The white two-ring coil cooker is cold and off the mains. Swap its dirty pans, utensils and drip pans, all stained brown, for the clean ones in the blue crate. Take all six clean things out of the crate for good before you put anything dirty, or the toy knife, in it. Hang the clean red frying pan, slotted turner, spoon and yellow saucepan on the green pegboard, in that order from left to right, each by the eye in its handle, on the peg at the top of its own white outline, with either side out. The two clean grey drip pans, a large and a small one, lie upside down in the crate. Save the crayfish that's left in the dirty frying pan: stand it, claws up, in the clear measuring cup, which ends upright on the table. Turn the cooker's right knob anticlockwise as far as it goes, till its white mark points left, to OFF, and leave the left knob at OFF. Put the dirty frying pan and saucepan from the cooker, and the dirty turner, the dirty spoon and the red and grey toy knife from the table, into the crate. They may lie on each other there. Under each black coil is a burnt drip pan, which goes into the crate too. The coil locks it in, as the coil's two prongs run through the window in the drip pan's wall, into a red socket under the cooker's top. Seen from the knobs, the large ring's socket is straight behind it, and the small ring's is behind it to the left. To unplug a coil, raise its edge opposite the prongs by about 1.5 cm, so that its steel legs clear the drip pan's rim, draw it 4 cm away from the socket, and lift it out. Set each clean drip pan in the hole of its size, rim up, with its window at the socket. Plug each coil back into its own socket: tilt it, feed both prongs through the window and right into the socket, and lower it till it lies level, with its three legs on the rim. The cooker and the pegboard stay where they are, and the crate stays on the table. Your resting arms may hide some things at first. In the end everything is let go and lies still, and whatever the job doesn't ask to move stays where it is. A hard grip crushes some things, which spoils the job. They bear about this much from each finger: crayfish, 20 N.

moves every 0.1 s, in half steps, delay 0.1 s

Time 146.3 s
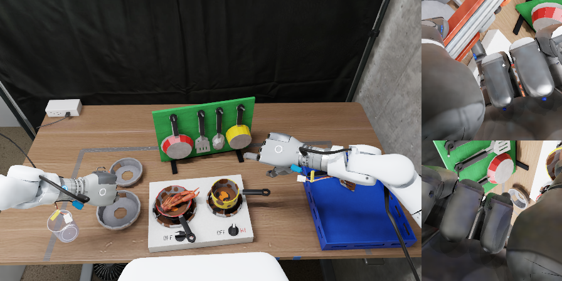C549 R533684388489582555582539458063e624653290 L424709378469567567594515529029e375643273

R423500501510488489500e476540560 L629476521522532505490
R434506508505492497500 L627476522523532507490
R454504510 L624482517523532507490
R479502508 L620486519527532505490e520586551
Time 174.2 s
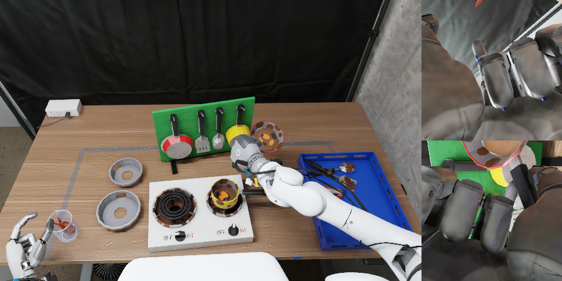C549 R539707417549560563559530426015e614667306 L379713358538500592408502538047e428694233

R614518516496550509490
R613520511495550508490
R616526505494550509490
R617526502494550509490
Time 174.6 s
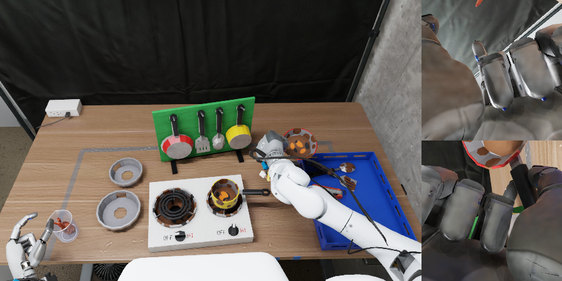C549 R564712419565565540527529408015e613670303 L379713358538500592408502538047e428694233

R619530498492550510490
R618534497492548510490
R620536496494548509490e486520500
R621538493492550510490e483520503
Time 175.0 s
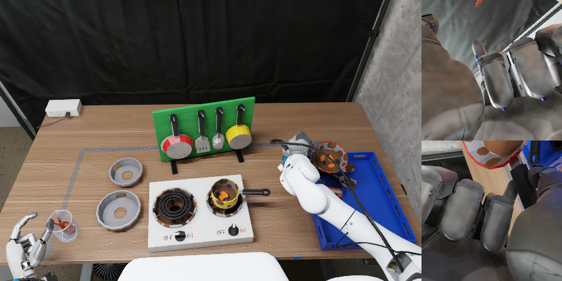C549 R588719417570571511491524403015e611673303 L379713358538500592408502538047e428694233

R620540488490550511490
R621538486492550510490
R618536480493550511490
R615538473491550513490
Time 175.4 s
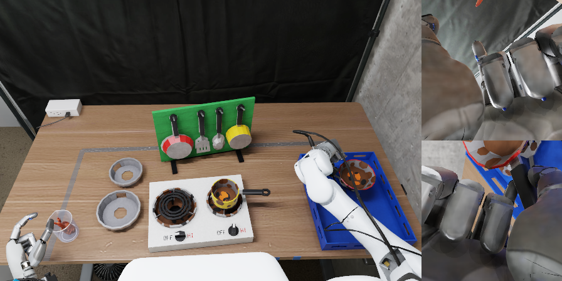C549 R613729413563575481456515411015e608675305 L379713358538500592408502538047e428694233

R603540473492544510490
R589542477494538509490
R554552485497524507490
R530556495499514503490
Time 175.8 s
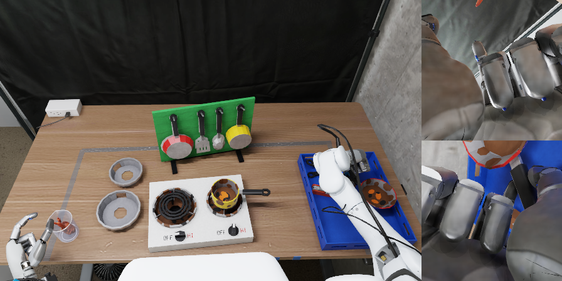C549 R631738407551577462434507426015e605677308 L379713358538500592408502538047e428694233

R509554499
R500548500e488508507
R498530504e494502506
R498516504
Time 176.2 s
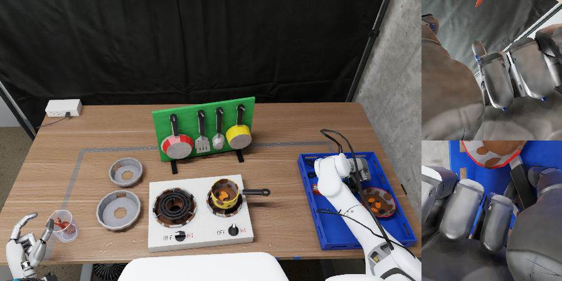C549 R632748406550577460432506427015e603679309 L379713358538500592408502538047e428694233

R498502508
R497500507
R497498507
R499498506
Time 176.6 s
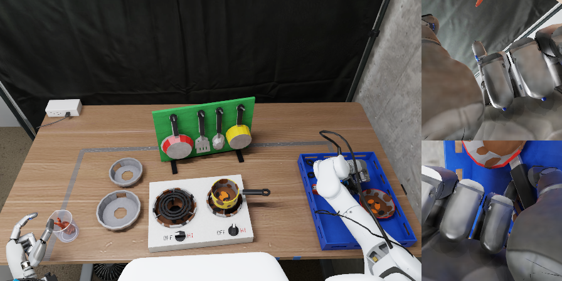C549 R632749406550577460432506427015e602679309 L379713358538500592408502538047e428694233

R498498504
R498498504
hold
R498500501500500500514
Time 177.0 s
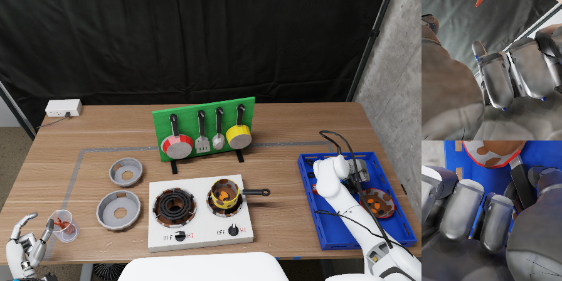C549 R632748407550577461432507427015e602679309 L379713358538500592408502538047e428694233

R500500500500500500514
R500500500500500500510
hold
hold
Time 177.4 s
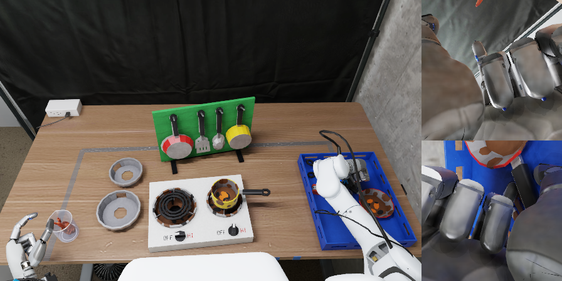C549 R632748407550577461432507427025e602679309 L379713358538500592408502538047e428694233

hold
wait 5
R500492500 L515502502499506506475
R500484500 L528502504498510508475
R498468501 L556502507496522517493
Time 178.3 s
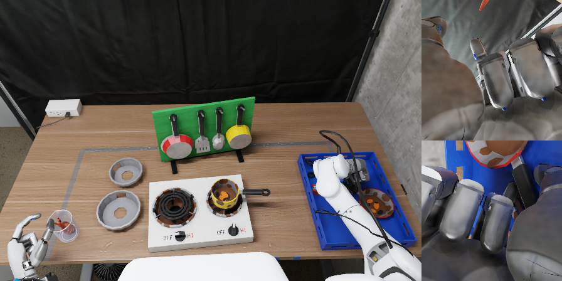C549 R632747407550577461432507427025e603678309 L382712358541502591409499541023e426693233

R498456504 L582502510493532523500
R497450507 L593504513491536527500
R495448508 L597502512491536527500
R497460507 L601498514492538529500
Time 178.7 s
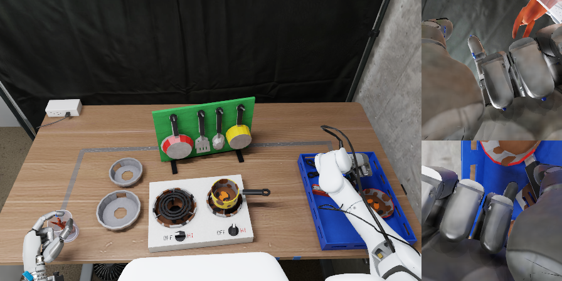C549 R631739407550577460432506427025e605676310 L400713361560517578423487562023e421691233

R497472507 L603498513492538529500
R498486501e511484503 L601498514492538529500
R500494500e511486503 L603498513492538529500
L603498513492538529500
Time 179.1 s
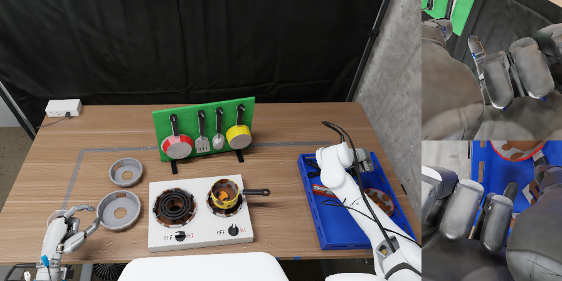C549 R631735408549578461432507427025e607674310 L421714364573536558447477582023e414688234

L603498513492538529500
L606498514492540529500
L607496516494540528500
L607496516494540528500
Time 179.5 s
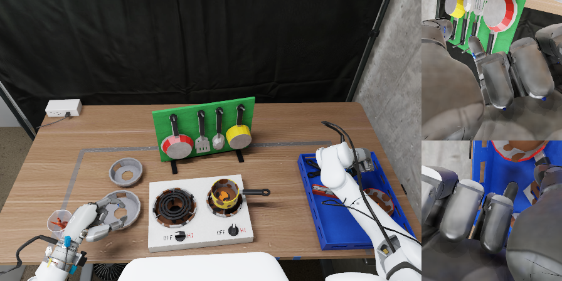C549 R631735408550577461432507427025e607673310 L442715366577555534476475594023e406686239

L607496516494540528500
L607496516495540529500
Re508488502 L608498517495538529500
Re509486504 L608498517494540528500
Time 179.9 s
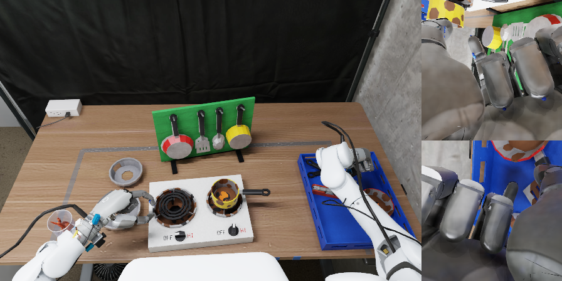C549 R630735408549578461432506427025e607673310 L462716369569572510507480598023e399685252

L609498516494540528500
L603502518494538528500
L601506517495536527500
L575506514497528518500
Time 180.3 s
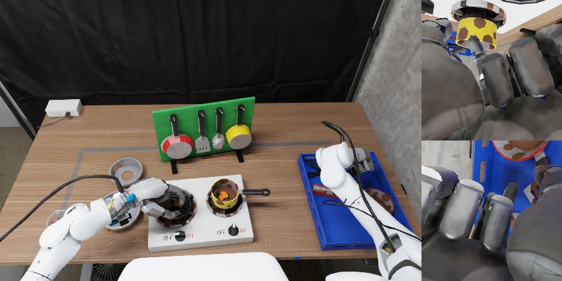C549 R631735408550577461432507427025e608672311 L482719371553584488536490593023e397686270

L554504511497520511500
L526504507499508506500
L510500505
hold
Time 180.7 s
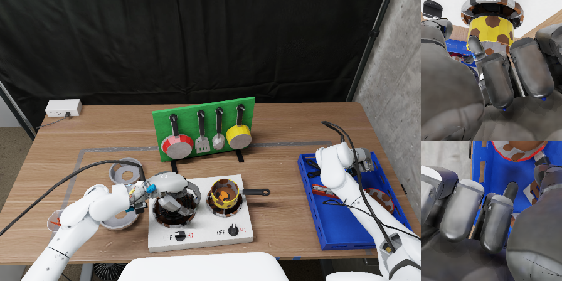C549 R631735408550577461432507427025e608671311 L488719373548586484543493590023e398687280

hold
hold
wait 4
R484496493502496503508 L485502495501498506521
R468492490504492507508 L475504490501494513521
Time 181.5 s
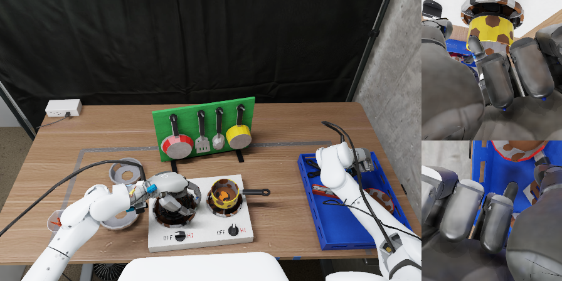C549 R629735408549578462433507426029e609671309 L488719373547587484543493590033e397686278

R440484476506488510500 L448504478503486524510
R417478465509484514500 L431506470507480533500
R401476458508478516500 L420506463507478538500
R394476455506476517500e536468459 L418506457506478539500
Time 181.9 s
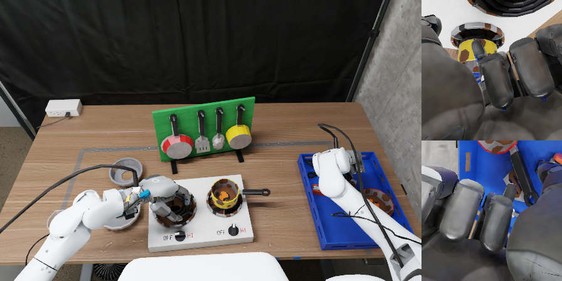C549 R614730402545585472441505420032e614669303 L475721369528596493531498595042e392681268

R394474455508478516500e533464465 L421506457506478539500
R395472457508476516500 L428506458506480536500
R391478455506476517500 L448504466504486526500
R395472457506476517500 L467504474501490516500
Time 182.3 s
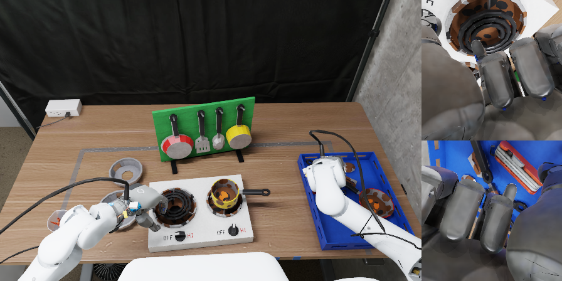C549 R592725394538591483454503411032e619664296 L460723362503600500518500598042e389676256

R392472457504476518500 L484502486500494507500
R395470457506478517500 L499500494
R395472457506478517500
R394474455504476518500
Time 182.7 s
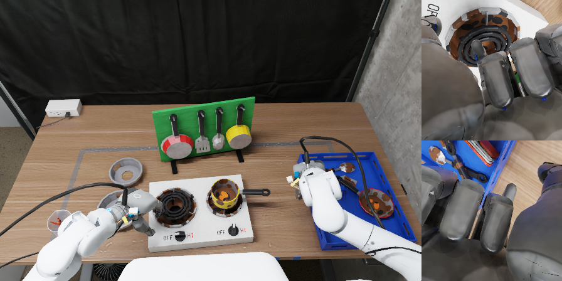C549 R570719386527596492469501405032e620663292 L458723361500600500515500599042e389675253

R393472458502476518500
R395470460503476517500
R397472461503476517500e497510502
R403474462502478518500e494510506
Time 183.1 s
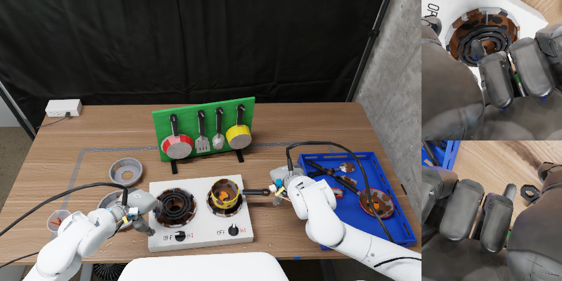C549 R549714378516599498485500401032e620664291 L458723361500600500515500599042e389675253

R428480472500484512500
R449484483501488509500
R474494493500494504500
R492498498
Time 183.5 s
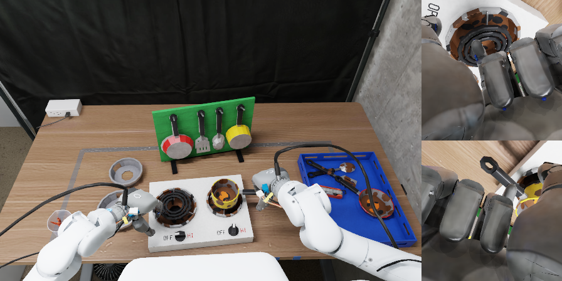C549 R538711374509600499494500400032e619666292 L458723361500600500515500599042e389675253

hold
hold
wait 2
R495504510
R491508520
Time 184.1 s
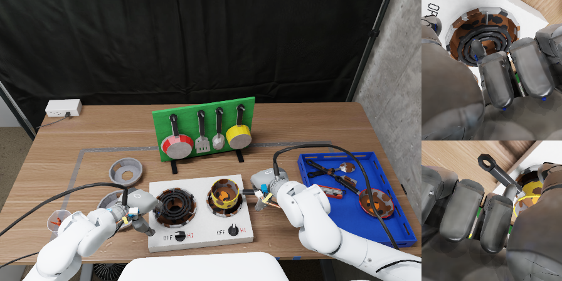C549 R537711374509600500494500400032e618668293 L458723361500600500515500599042e389675253

R480520539
R473526555
R468534558e462530552
R469534560e464522551
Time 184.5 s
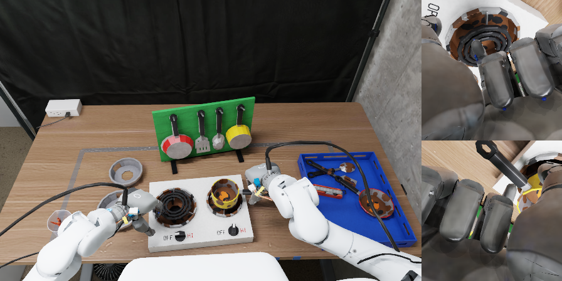C549 R532716383509600499494500400032e612674298 L458723361500600500515500599042e389675253

R478538544500502500500
R486540530
R496542512
R502536503
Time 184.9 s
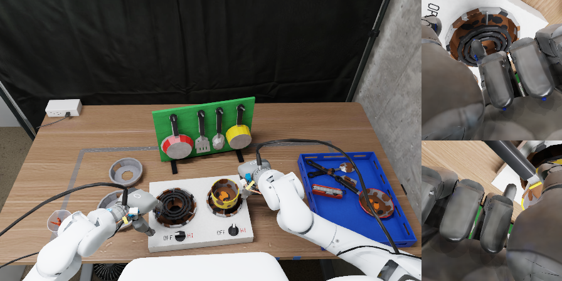C549 R529723390509600500493501400032e608677303 L458723361500600500515500599042e389675253

R503526498
R501518494
R501510497499500498467e503494505
R499506498500500500467e503492505
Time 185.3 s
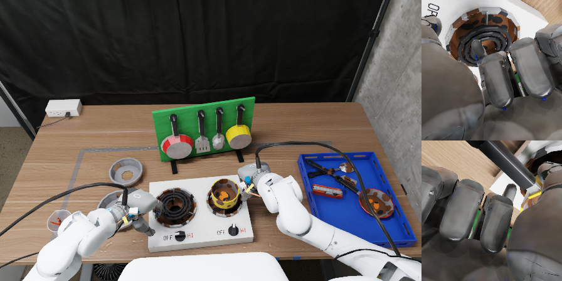C549 R530726390509600499493500400015e608678302 L458723361500600500515500599042e389675253

R500502500500500500487
R502502499500500500487
R502502499500500500487
hold
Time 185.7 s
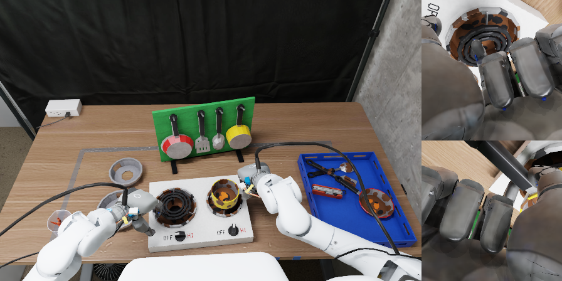C549 R530726390509600500493501400015e608677303 L458723361500600500515500599042e389675253

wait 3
R500490500
R500478500
R512458500500504500490
R524442504503508501490
R556456503505520504490
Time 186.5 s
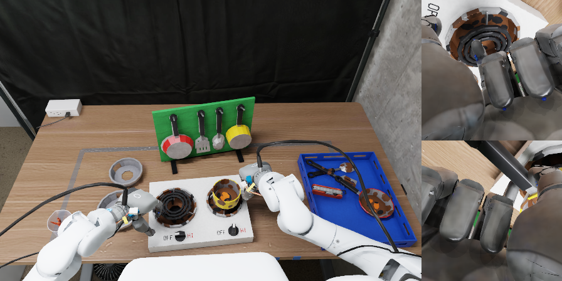C549 R532721388509600498490499401015e610674302 L458723361500600500515500599042e389675253

R583474497506532506490
R609500493502540503490e539464461
R619510494502540503490e537464458
R626514501503538501490
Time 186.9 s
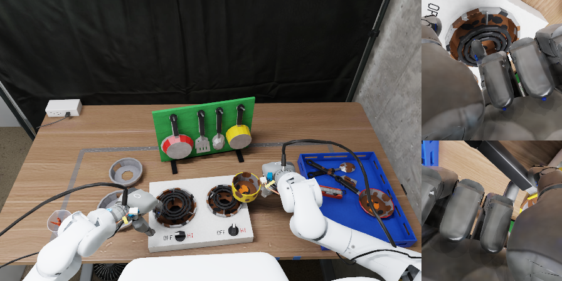C549 R552720388505600498465500406015e616669296 L458723361500600500515500599042e389675253

R626514506503538501490
R629516506502538499490
R633514504501536497490
R631512498501534497490e505508447
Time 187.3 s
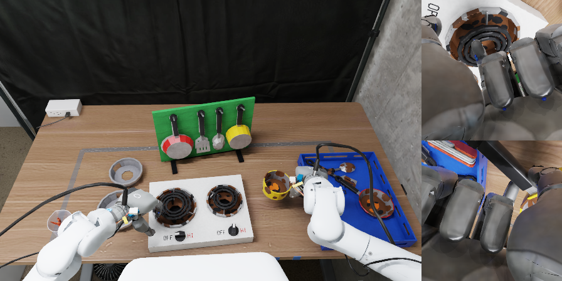C549 R576724388504600497442499419015e620665288 L458723361500600500515500599042e389675253

R632510493501532497490e500516443
R631516484499532498490
R631514484500532496490
R632508485500530496490
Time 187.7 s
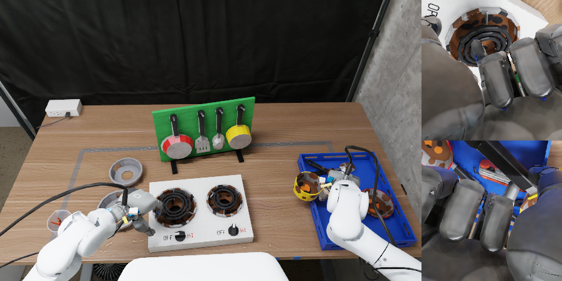C549 R602726386505600495426501433015e621666278 L458723361500600500515500599042e389675253

R632506485500528496490e495512463
R634502487501528494490e493516467
R631504484501528497490
R631500479500526496490
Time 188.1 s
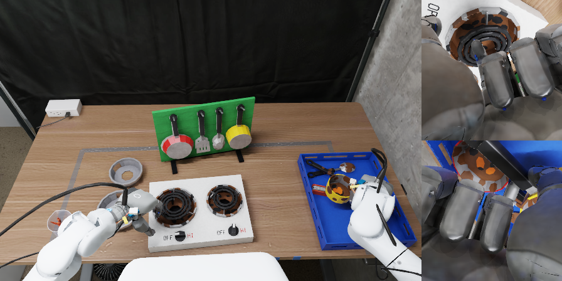C549 R627728383506600493415502448015e621667272 L458723361500600500515500599042e389675253

R633496478501524494490
R615504480500520496490
R599514480500518496490
R559532489501510497490
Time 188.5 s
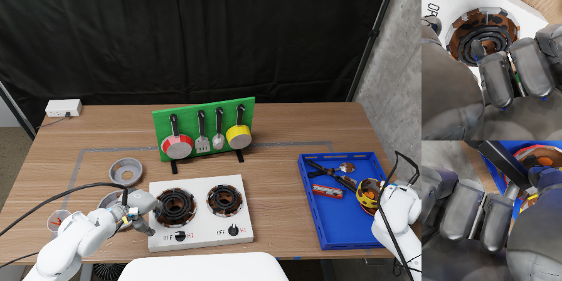C549 R650730379508599492408504460015e620668270 L458723361500600500515500599042e389675253

R530546495502506499490
R509550499
R502544499
R499528503
